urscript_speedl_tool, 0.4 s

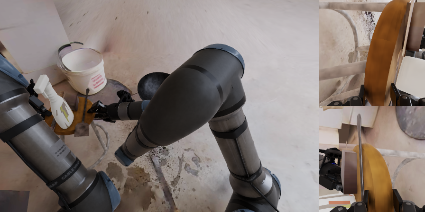R -284 590 464, -90 38 22, 39 92 1, 37. L -474 589 439, 86 39 -33, 43 -90 7, 40. Camera 826, 3 75 66, 100 -4 0

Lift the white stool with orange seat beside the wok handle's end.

speedl(in_tool([0.069, 0.084, -0.203, 0.00, -0.12, -0.05]), a=5) # right
rq_move(254) # right
speedl(in_tool([0.063, 0.104, 0.198, -0.04, 0.11, -0.04]), a=5) # left
rq_move(255) # left
